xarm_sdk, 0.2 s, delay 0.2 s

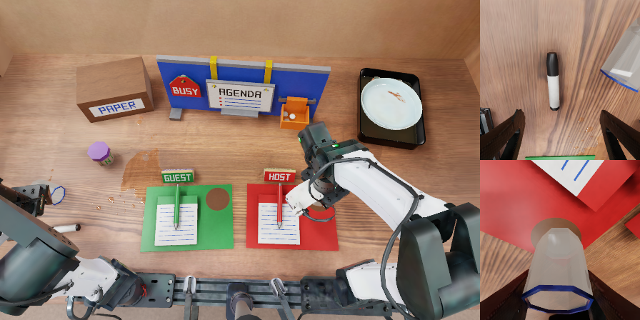R 237 -214 66, 15 -20 -97, 83 55 1, 51. L 152 460 86, 5 0 -100, 99 11 5, 73. Camera -47 1 799, 45 0 -89, 1 -100 1
right.set_servo_cartesian([236.6, -213.8, 66.5, 179.2, 14.1, 123.4])
right.set_gripper_position(453)
left.set_servo_cartesian([151.7, 460.0, 86.1, 177.1, 0.5, 96.2])
left.set_gripper_position(658)

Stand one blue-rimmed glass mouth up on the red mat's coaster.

right.set_servo_cartesian([234.5, -215.9, 63.0, 180.1, 14.1, 123.6])
right.set_gripper_position(77)
left.set_servo_cartesian([142.3, 458.4, 75.5, 179.6, 0.6, 97.1])
left.set_gripper_position(667)
